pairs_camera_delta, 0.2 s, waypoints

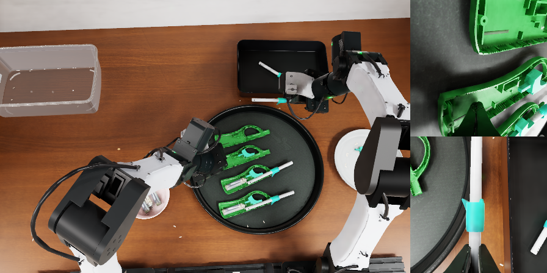R 239 -97 906, -42 17 89, 7 -97 22, 8. L 50 73 916, 57 11 81, 74 -49 -46, 0. Camera 897, 0 -37 -93

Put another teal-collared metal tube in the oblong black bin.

R: position x=+32 y=-69 z=+31 rotation rx=-2.1 ry=+2.7 rz=+21.8 grip=-5 | L: position x=-2 y=+2 z=+3 rotation rx=-0.3 ry=-1.1 rz=-0.1
